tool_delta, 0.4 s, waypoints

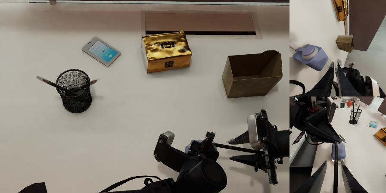R 239 749 289, -86 51 3, 5 3 100, 34. L 170 736 299, 38 45 81, 21 -89 39, 10. Camera 866, 3 87 50, 100 -3 0

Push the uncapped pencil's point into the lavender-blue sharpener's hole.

R503503510498502500466 L500503499499500500490
